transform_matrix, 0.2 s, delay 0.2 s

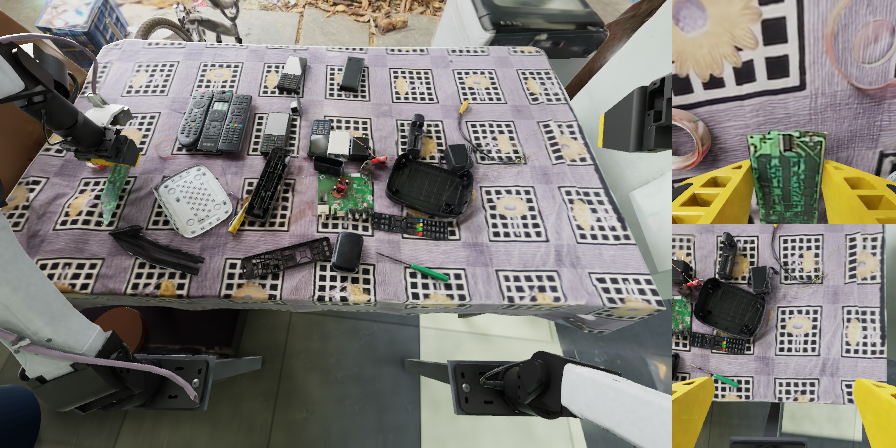R 275 -358 309, 46 0 -89, 0 -100 0, 94. L 429 477 40, 10 -1 -100, -8 -100 0, 41. Camera 54 -5 542, 42 0 -91, 2 -100 0
right matrix: 0.889 -0.003 0.458 0.275 -0.004 -1.000 0.001 -0.358 0.458 -0.003 -0.889 0.309; gripper: 0.094
left matrix: 0.992 -0.077 0.099 0.429 -0.077 -0.997 -0.006 0.477 0.099 -0.001 -0.995 0.040; gripper: 0.041

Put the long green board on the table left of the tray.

right matrix: 0.889 -0.003 0.458 0.276 -0.004 -1.000 0.001 -0.358 0.458 -0.003 -0.889 0.309
left matrix: 0.997 -0.067 0.048 0.425 -0.067 -0.998 -0.002 0.480 0.048 -0.001 -0.999 0.018; gripper: 0.000
